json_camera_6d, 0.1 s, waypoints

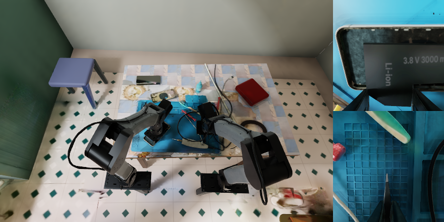R 197 94 906, 3 18 98, 100 1 -3, 8. L -46 132 870, 1 53 85, 64 -66 40, 43. Camera 865, -1 -47 -88
{"right": {"position": [0.197, 0.094, 0.906], "rotation": [0.019, -0.984, 0.177, 0.999, 0.013, -0.035], "gripper": 0.008}, "left": {"position": [-0.046, 0.132, 0.870], "rotation": [-0.771, -0.537, 0.342, 0.637, -0.660, 0.398], "gripper": 0.043}}

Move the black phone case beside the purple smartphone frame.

{"right": {"position": [0.197, 0.093, 0.907], "rotation": [0.022, -0.985, 0.172, 0.999, 0.016, -0.034], "gripper": 0.000}, "left": {"position": [-0.054, 0.131, 0.878], "rotation": [-0.771, -0.540, 0.337, 0.637, -0.656, 0.405], "gripper": 0.039}}
